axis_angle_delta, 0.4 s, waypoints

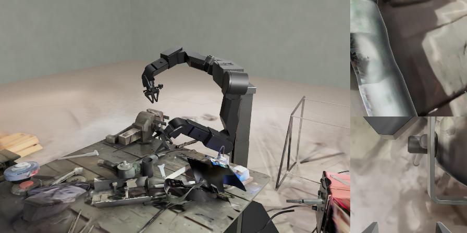R 405 -314 199, -25 23 -94, 66 75 1, 40. L 437 233 123, 77 1 -64, 31 -88 35, 99. Camera 487 1720 827, -10 -93 -34, -99 11 0

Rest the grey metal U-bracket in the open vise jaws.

done
